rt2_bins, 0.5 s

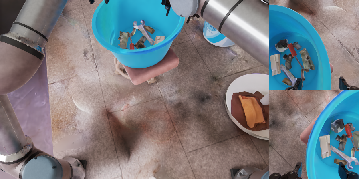R 554 -85 386, 14 16 -98, 33 92 20, 74. L 666 233 386, -8 -19 -98, 32 92 -21, 75. Camera -2 -11 874, 45 13 -88, 6 -99 -11

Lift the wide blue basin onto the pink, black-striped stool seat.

0 128 128 131 128 128 128 38 129 128 132 128 128 128 38
